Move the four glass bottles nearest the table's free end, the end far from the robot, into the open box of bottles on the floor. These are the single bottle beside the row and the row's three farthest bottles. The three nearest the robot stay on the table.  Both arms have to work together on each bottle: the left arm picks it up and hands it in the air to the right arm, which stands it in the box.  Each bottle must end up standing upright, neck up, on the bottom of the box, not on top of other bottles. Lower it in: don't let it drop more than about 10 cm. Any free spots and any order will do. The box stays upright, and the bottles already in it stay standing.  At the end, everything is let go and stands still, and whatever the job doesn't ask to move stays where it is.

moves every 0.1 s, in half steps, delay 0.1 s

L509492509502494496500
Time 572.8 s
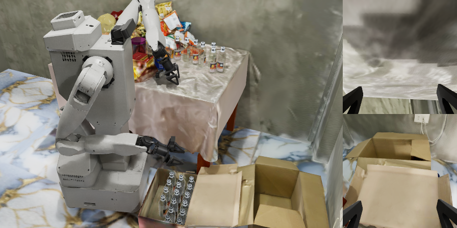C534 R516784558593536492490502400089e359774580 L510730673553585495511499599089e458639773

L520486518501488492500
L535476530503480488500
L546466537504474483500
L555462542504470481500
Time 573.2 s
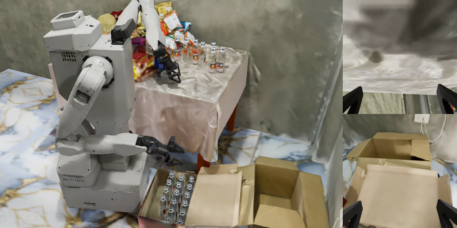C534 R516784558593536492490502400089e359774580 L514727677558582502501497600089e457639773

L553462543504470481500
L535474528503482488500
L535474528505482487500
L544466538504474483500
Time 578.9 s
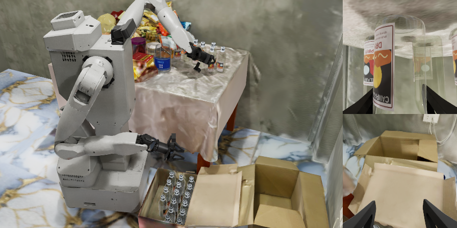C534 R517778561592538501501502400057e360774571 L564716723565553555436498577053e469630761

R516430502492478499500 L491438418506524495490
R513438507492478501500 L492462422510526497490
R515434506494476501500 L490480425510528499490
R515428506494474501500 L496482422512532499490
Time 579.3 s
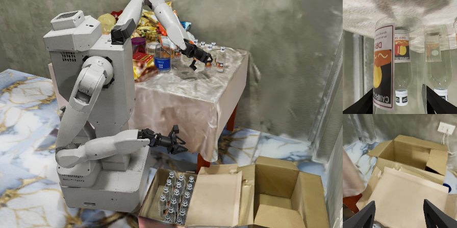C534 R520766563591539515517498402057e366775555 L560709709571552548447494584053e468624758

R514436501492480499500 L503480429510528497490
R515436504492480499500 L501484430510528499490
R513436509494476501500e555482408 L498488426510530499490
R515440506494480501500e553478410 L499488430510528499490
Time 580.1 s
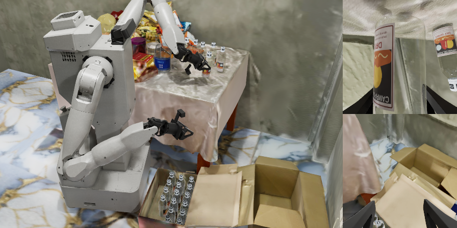C534 R524742566581543540548493412057e386769525 L556709683582552525482482597053e474618748

R515434504494476501500e562444405 L498488426510530499490
R512442503492478501500e561440407 L499488430508528499490
R518432500490478499500e567436412 L497486432510526499490
R515430504492476499500 L496488426512528499490
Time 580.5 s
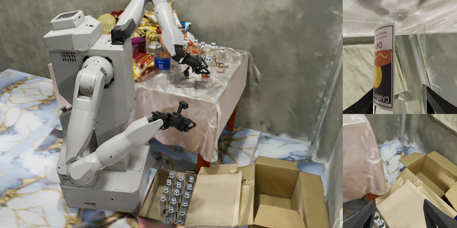C534 R526731568573545551560491421057e397760509 L555709670584553513499476597053e477615742

R514440503494480501500 L497490430510528499490
R516438500492482501500e554420426 L496488428508528499490
R513438507492478501500e558402417 L497490430510528499490
R512436503492478501500e552396420 L499488434508526497490
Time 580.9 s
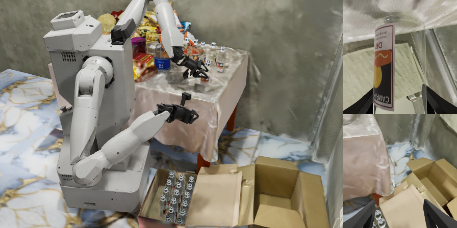C534 R528720571563548561573490433057e409746496 L552710655583555499521470593053e480611735

R518424496492476499500e559392427 L499486430508526497490
R518418496492476499500 L496488426510528499490
R516430500492478499500e553406452 L499488434508524497490
R517424506494476499500e558404458 L499488432508526497490
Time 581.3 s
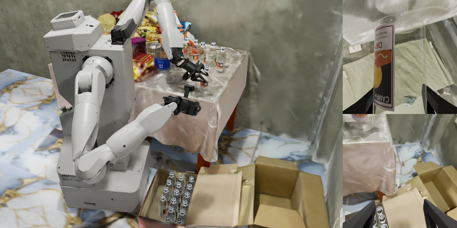C534 R530710571555551567581488443057e417732486 L550711644581557489535466587053e482609729

R515420510492472501500e567404465 L498490428510528499490
R519418506492474499500e566412473 L499488434508524499490
R520412518492470499500e583418485 L499486432508524497490
R523408528492464501500e598422496 L496488426508528499490
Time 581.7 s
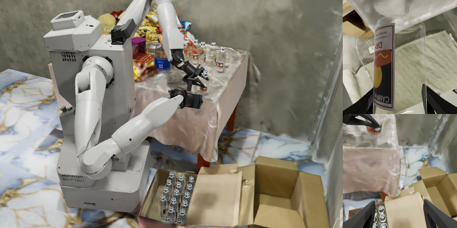C534 R531703574546553571587488453057e425722482 L548711631577561479551463577053e485607722

R523410530492464501500e599428500 L499488434508526497490
R526412539490462499500e610430508 L499486438508522497490
R527414547490462499500e614434516 L500488446506520497490
R526418552490464499500e615436520 L502488447504520498490e510500479
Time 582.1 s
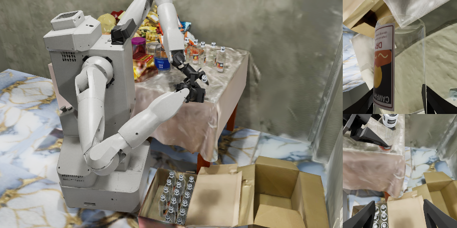C534 R533697576537555575592488463057e433716481 L546712619571564470564460566053e486606715

R526424554492466499500e609440523 L504488457504516498490
R521434546492470499500e590444517 L505488473502508496490
R519442542494474499500e580446516 L506486477502506496490
R516448537494478499500e566452515 L505484475502508496490
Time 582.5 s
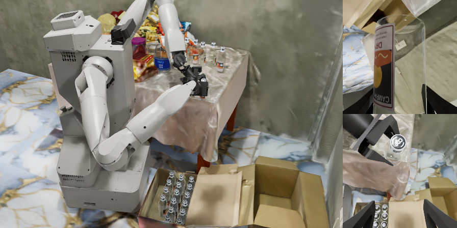C534 R535691581528557577596488474057e442711483 L545713613567566466570459558053e488606711

R513456531496484498500e554458512 L505482473502508496490
R511464525496488496500e541468510 L505484475501508494490
R508472517498492496500 L504486477500508496490
R505482514500494498500 L504486477500508496490
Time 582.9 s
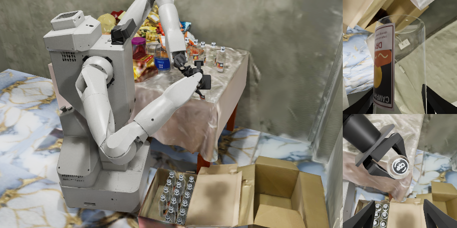C534 R537686586521559578598487483057e450705484 L545712610565567464573458554053e488605709

R505490514500494500500 L506484477500506496490
R503498512e510482499 L508484483499504494490
R501494506e504482496 L507484489
R500488498 L507486493
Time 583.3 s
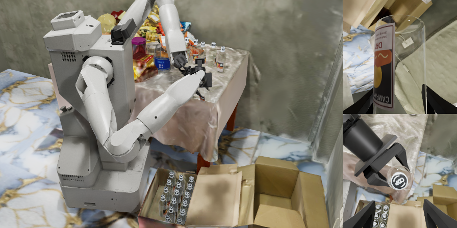C534 R537686589518559579598488487057e453704485 L545713607563567462575458551053e489605708

R501490494 L507486493
R502496498 L507486493
L507484493
L507484493
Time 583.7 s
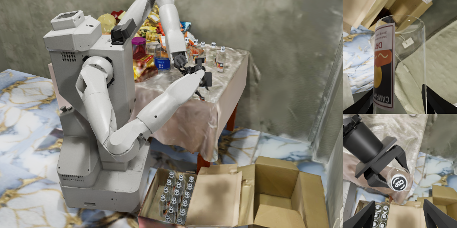C534 R537685588518559579598488487057e453703485 L545713607563567462575458551053e489605708

L505486493
L506488495
L504492500
L502494500
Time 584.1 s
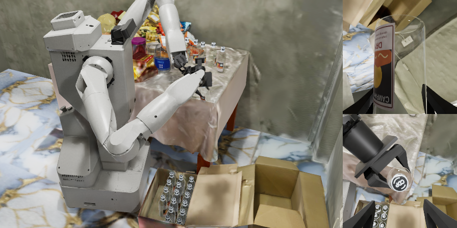C534 R538685588518559579598487486057e453703485 L545711606564566462575457551053e489605708

L502496500
hold
R504508516
R507516531
R511528547
R510538559
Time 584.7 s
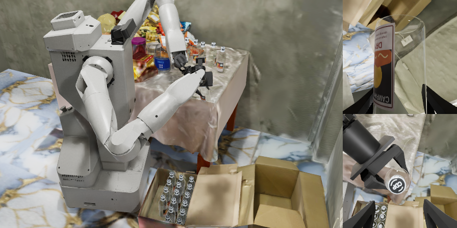C534 R539685590520559578598486485057e455703486 L545711606565566461574457551053e489605708

R505534552e524506518
R502530540e515498508
R498512520
R502490504
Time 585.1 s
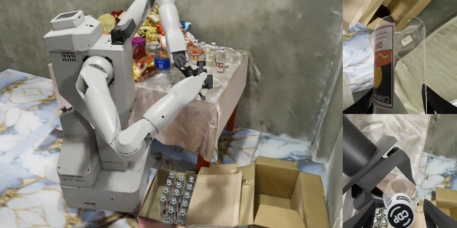C534 R541694600518560578598488486057e459706490 L545711606565566461574457551053e489605708

R500492502500500498460
R498498502500500500460
R498498502500500500460
R500500502500500500472
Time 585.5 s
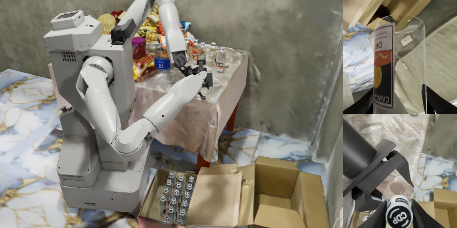C534 R541692600518559578598487487029e459705490 L545711606565566461574457551053e488605708

R500500502500500500472
R500500500500500500472
R500486500 L500514500
R498470500 L500526500
R500476500 L496524502500500502538
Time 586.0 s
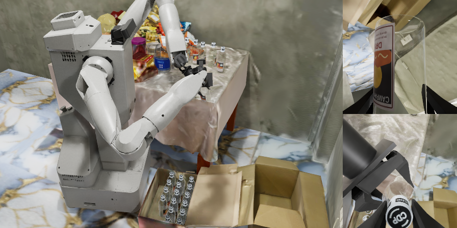C534 R541692599519561577598487486029e460705490 L546710605565564460574457552053e489605708

R500482500 L493520511504500504538
R502486498e497476490 L479518526505500506532e488490505
R506486495e495472488 L466516536505500508512e482488516
R510482477 L453508551503498508500
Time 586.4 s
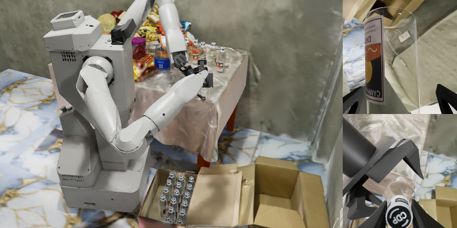C534 R541693600516561577599490487029e460703489 L546710607567563460573455552088e488605709

R514480458 L450504564501496506500
R508488465 L462506556503496506500
R490502461498500498490 L480510554501488506500
R475514452496498500490 L492512559496482504500
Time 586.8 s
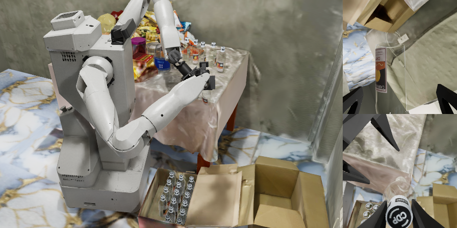C534 R543694592519562576598488486029e455700485 L540706617569562462570455555088e481602718

R466518449496498502490 L494516561494480505500
R468534461496500502490e446486469 L496520561495480507500
R468548479496502498490 L502520554494480505500
R461552490496500500490 L503518552494480505500
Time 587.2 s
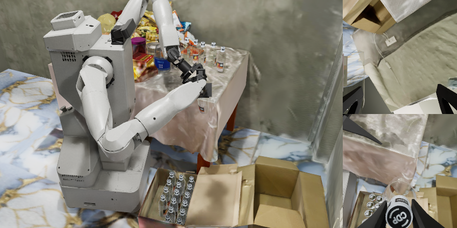C534 R538701584517566574598490486029e447699481 L541705626575558468562457565088e479603723

R472524497 L496522535499486508500
R478528500498498500490 L496522535499486506500
R476540505498498498490 L499522544496484504500
R466556506496498500490 L499522550495482507500
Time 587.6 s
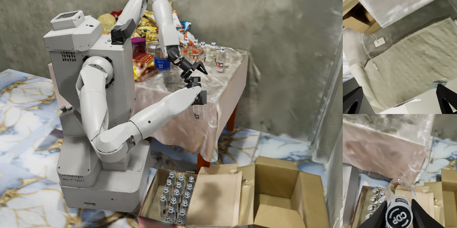C534 R532710584516568571599490487029e441699479 L544705633579556474554458574088e478604726

R472536503 L496524539497486508500
R476536503498500500490 L498520534497486506500
R478536504498500496490 L501522544496484504500
R466554504496498498490 L501522550496480504500
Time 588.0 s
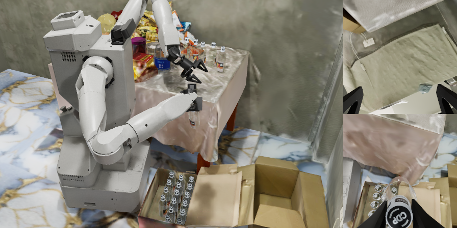C534 R527722584516571568599490487029e437701477 L547704641583553481543461582088e477606731

R472538505 L496522537497486506500
R474536505500498502490 L495522533497488506500
R476538505498500498490 L498520542495484507500
R468554505496500500490 L503522552495480507500
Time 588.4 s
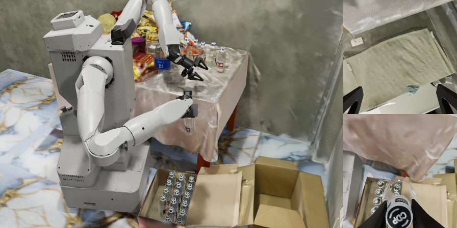C534 R522731584514573566599492488029e433702477 L548704647585552488535464587088e477607733

R472538505 L498522534497488506500
R475534507500498502490 L497522532497488506500
R477538507498498498490 L500520542494484505500
R468554505496498498490 L503522552494480505500
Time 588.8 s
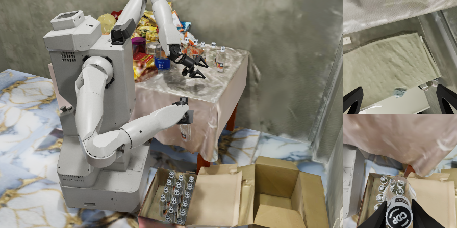C534 R517742584513576564599493488029e430704476 L550704654586550495525467591088e476609737

R473538507 L498522534497486506500
R473534509500498502490e486516501 L497520530497488506491
R477540507498498500490 L500520540494484505491
R469558507496500500490 L505520550494480505495
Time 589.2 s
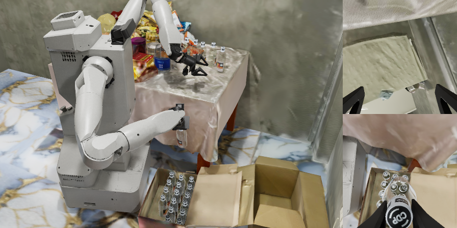C534 R512752584512578561599494488029e427706476 L552704661587549502514471595082e475610740

R471540509 L500522534497488506500
R471532511500498502490 L497522532497488506500
R475538509498498498490 L500520540494484505500
R471556507496498498490 L503522550492480505500
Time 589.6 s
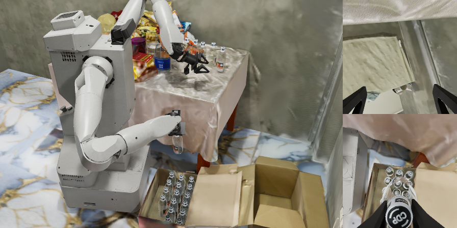C534 R507764584512581557599493488029e424708476 L555703669587547512501475597079e474612743

R473538509 L499522532495488507500
R471536511500498504490 L499522532497488506500
R475540511500498500490 L502520540494484505500
R471554509498498498490 L505520550492480505500
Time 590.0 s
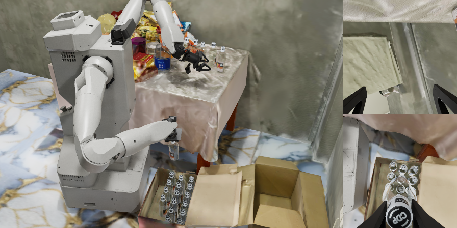C534 R502774583510583555599496488029e422710476 L557703675586547518492478597079e473614745

R475536509 L499522532495488507500
R473536511498500504490e491522507 L499522530496488504500
R477542512498500500490e491528509 L500520538494484505500
R471558513498498500490 L503524548492480505500
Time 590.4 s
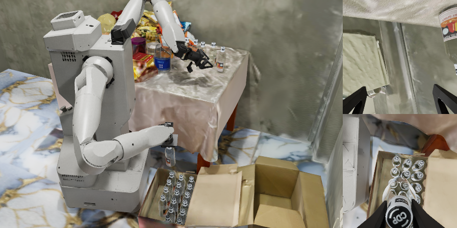C534 R497785583511586551599495488029e420713477 L559702683585546527479483596079e472616748

R469542513 L500524534495488507500
R471538513500498504490 L499524530497488506500
R477542514498498500490 L502522538494484505500
R475556513496498498490 L503522546492482505500e500524520
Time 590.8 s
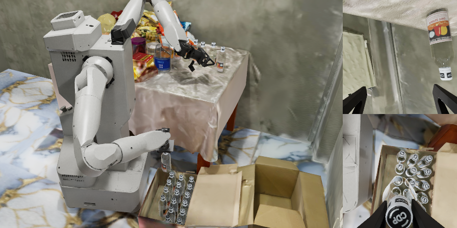C534 R492796583508587548599497489029e418717478 L562701690582546534467488594079e471618751

R475536513 L499524532495488507500
R471536515500500504490 L499526530495488507500
R475544513500500500490 L502524536494484505500
R473558513498500500490 L505524544492482503500
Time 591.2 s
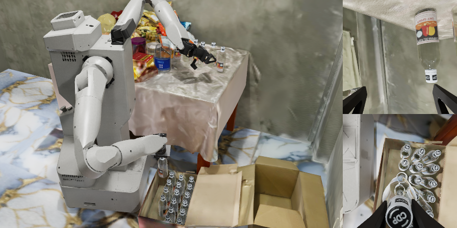C534 R487805583507589546599498488029e418720479 L564700697579546540458492591079e470620754

R477538512 L499526530495488507500
R473536515500498504490 L497528530495488507500
R476538517498498500490 L499526532495488507500
R481540514 L502526534494488505500
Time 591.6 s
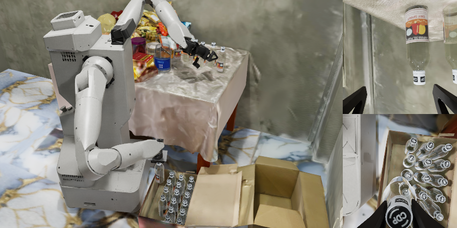C534 R481816583506591542599499488029e417724481 L566700704575546547448497585079e470622755

R479534514500498502490 L499528530497488506500
R485516514e491520509 L496528517497494506500
R491510513e491518509 L495526511497496506500
R491512513502500500490 L495524511497496506500
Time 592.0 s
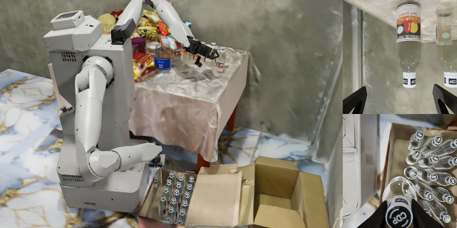C534 R479822583505591541599499489029e416727483 L567700709572547551442500582079e470623756

R485516514 L495524511499496506500
R489510513 L495526511499498506500
R491506513502498500490 L495528509499498508500
R495506513 L495528509499498508500
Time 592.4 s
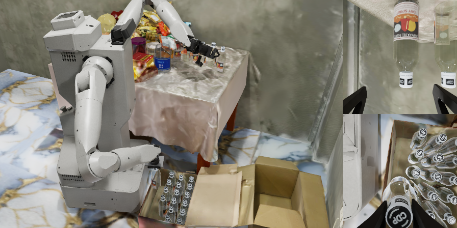C534 R476826583504592540599501489029e415729483 L568699711571547553440501580079e469623757

R495506513 L493528509499498508500
R493506513502500500490 L493526507497498506500
R496500515 L492526505497498506500
R497496514 L492526503499500508500
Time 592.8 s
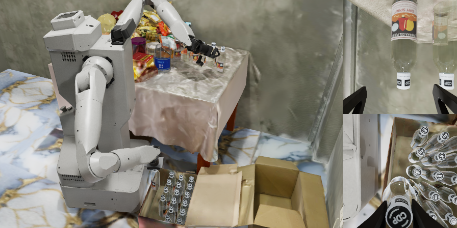C534 R475828583504592539599501489029e415730484 L568700712570547554438502578079e469624757

R501492512 L490526499501502508500
R501492510 L490526499501502508500
R501492510 L492526497501502508500
R499494510 L492526497501502508500
R501494510 L492526497501502508500
R501492510 L492526499499502508500
R501492510 L492526499499502508500
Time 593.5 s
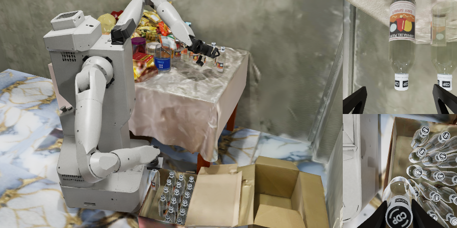C534 R475828584504592539599500489029e415730484 L568700713569548555437502577079e469624757

R499492510 L492526499501504508500
R501492510 L492524497501504506500
R501492510 L492522497501502506500
R501494510 L494524499501502508500
R501494510 L494524497501504508500
R501494508 L492524497499504506500
R501494508 L492524497499502506500
R501494506 L492524497501502508500
R501496506 L494524497501504508500
R501496506 L494524497501504506500
R501496506 L492524497501502506500
R501496506 L492524497501502508500
R501496506 L492524497499504508500
R500496504 L492524497499504508500
R500496504 L494524497501502506500
L494524497501502506500
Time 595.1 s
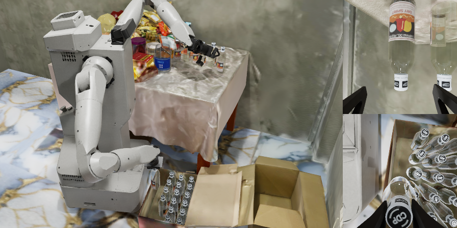C534 R475828584504592540599500489029e415730484 L568700713569548555437502577079e469624757

L492524497501504508500
L492526499501504508500
R498520504 L498532500499504506500
R499540508 L500542504499504508500
R497564508 L505554510501504508500
R492576505 L505562514501502510500
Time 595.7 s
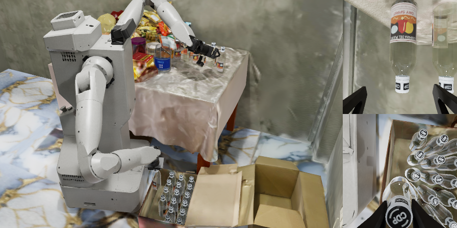C534 R477833585505591540599499489029e416734486 L570702714569548554437502578079e470625757

R490574503 L503560512501502510500
R494574501 L505560512499504510500
R496574500 L509562513499504508500
R500576500 L510568517501504508500
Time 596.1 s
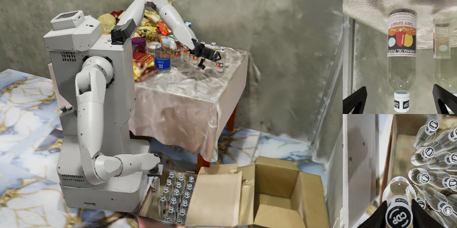C534 R475846586504591540599501489029e417739490 L572708716569549554438501578079e473628757

R498548502 L501558510501504510500
R494550503e497530524 L501550510501504510500
R498562502 L507546509499504508500
R498578500 L511548513499502506500
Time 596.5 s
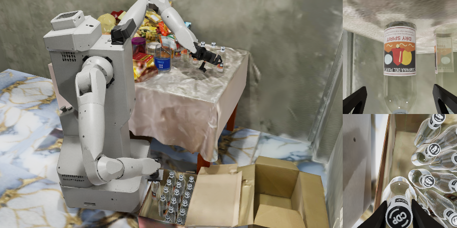C534 R476857586505591541599500489029e417745494 L575714719568549554438500578079e475631757

R490552499 L501542508499502508500
R490550503 L501544510501504508500
R492562503 L512542515499504506500
R500562500 L511540513501504508500e513502491
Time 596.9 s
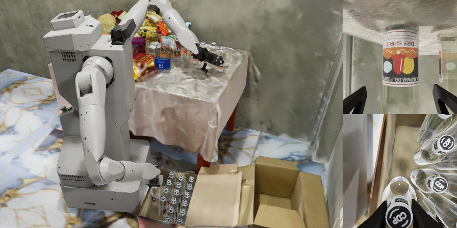C534 R475870586504591541599500489029e418751500 L579717722569549554438501579079e477633757

R498550498 L510544517501502510500e515502488
R494542503 L514544519501502508500
R496538502 L515540508499504506500
R496532500 L507538509499504508500
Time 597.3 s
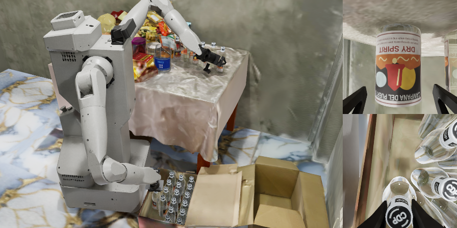C534 R476878586504591540599500489029e419755504 L583720726568549554437500578079e478633757

R494518499 L498532500499504508500e509498491
R494510499e493508507 L494526497499504508500e507494491
R496504498498498502514e492506505 L491524495501502508460
R498504498498500502514 L491522493501504506460
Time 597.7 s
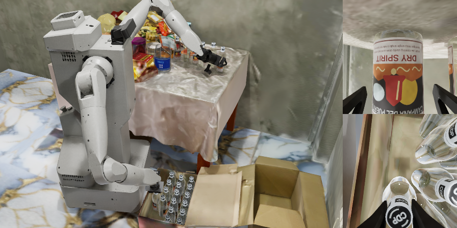C534 R476881586505592540599499489029e418757506 L584722727568550554438500578065e479634756

R492504499498500502512 L491524495499504506460
R491508495 L492522497499502506460
R491510489 L491524495499502506460
R491510489 L489524495499504506460
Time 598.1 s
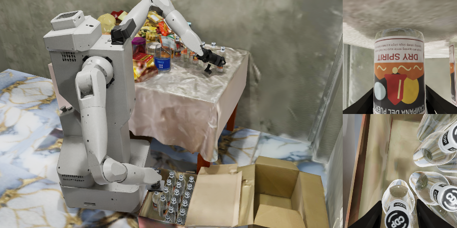C534 R477879587505591541599500489041e418757507 L584722727568550554438499578054e479633755

R491510489 L490526497499502506490
R491488489 L491510493499502506490
R489466489 L491496491499502506490
R493430489498498500517 L489474489499502506490
R499412472496500502517 L490450485
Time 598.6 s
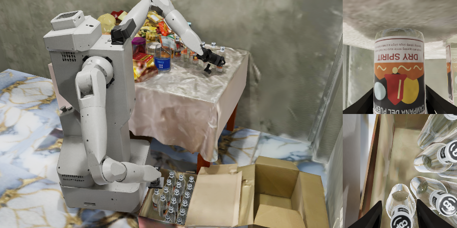C534 R476873591505590542599500490045e418755505 L583722727566552554437498578053e478632756

R512416465498502500509 L493442473502508500490
R523430469 L492446461502510498490
R517440474500500498500 L485460453502512500490
R506464479 L490476465502510502490
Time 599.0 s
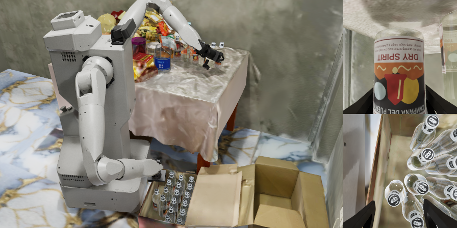C534 R480856588506590543599499489057e417747496 L580713723566553553439497579053e475628756

R504462481 L494484460504514502490
R512452477500500502500 L491492453506518501490
R520438476e487472475 L488494441508522503490
R522460476500502498500e488482485 L493494454504518504490
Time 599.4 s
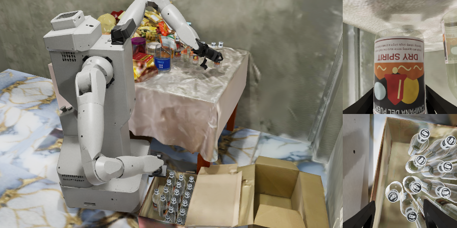C534 R482845588505588547599499490057e416743493 L577711717569552550445495583053e474625755

R510466479 L497492456504518502490
R490464483500498504500 L495492450506520499490
R506444481502498502500 L490496441508522501490
R514462476 L493498452504518502490
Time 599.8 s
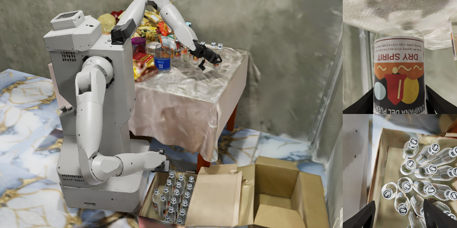C534 R485834587506587549599499490057e415738489 L575710710573552544453491588053e474623753

R522460476498502498500 L495496456504518502490
R516452480500502500500 L491496453506518501490
R514442480502500500500 L488498443508522503490
R516462478 L493498454506518501490
